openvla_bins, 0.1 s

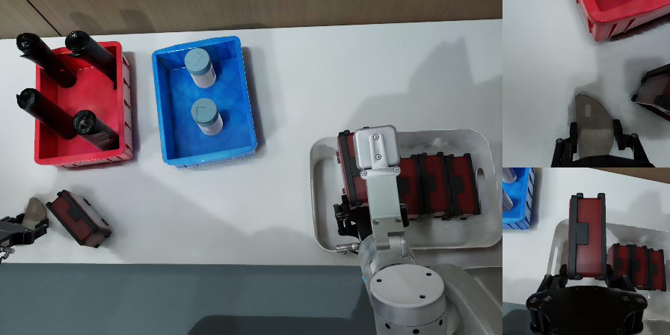R 160 49 624, 9 -34 94, 97 -17 -15, 46. L -438 110 887, 19 -23 96, 97 17 -15, 45. Camera 861, -9 -25 -96

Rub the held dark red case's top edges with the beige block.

136 129 132 124 124 134 0 128 128 128 128 128 128 149
